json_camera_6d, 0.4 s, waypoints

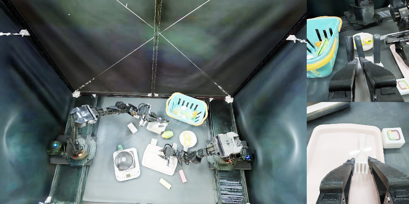R 43 343 1203, -83 2 56, 26 -87 42, 21. L 37 121 1176, 92 38 10, -32 87 -37, 2. Camera 1258, 3 -43 -90
{"right": {"position": [0.043, 0.343, 1.203], "rotation": [-0.495, -0.490, -0.717, 0.256, -0.871, 0.419], "gripper": 0.021}, "left": {"position": [0.037, 0.121, 1.176], "rotation": [0.228, -0.311, -0.923, -0.317, 0.872, -0.372], "gripper": 0.002}}

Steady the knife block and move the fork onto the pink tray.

{"right": {"position": [0.050, 0.345, 1.211], "rotation": [-0.509, -0.493, -0.706, 0.263, -0.870, 0.418], "gripper": 0.014}, "left": {"position": [0.028, 0.139, 1.198], "rotation": [0.286, -0.307, -0.908, -0.332, 0.857, -0.394], "gripper": 0.002}}
